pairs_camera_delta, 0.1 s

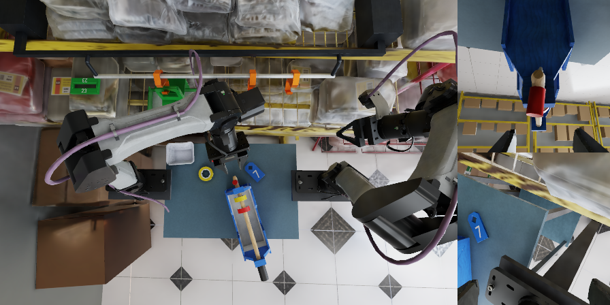R 331 -58 623, -47 1 88, 85 -24 46, 66. L 12 42 616, 20 70 69, 96 -29 2, 34. Camera 775, -2 -13 -99

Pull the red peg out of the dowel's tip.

R: position x=+39 y=-8 z=+7 rotation rx=+0.7 ry=-11.2 rz=+28.0 grip=+2 | L: position x=-2 y=+2 z=-1 rotation rx=-0.6 ry=-0.7 rz=+0.2 grip=+1
